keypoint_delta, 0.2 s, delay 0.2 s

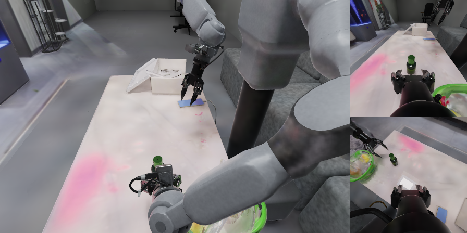R 53 478 741, -30 93 -22, -59 -1 80, 58. L -53 603 431, -15 62 77, 98 0 19, 87. Camera 713, 0 61 80, 100 0 0

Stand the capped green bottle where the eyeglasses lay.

R500500500503500496497500504 L501494498504500502496500499
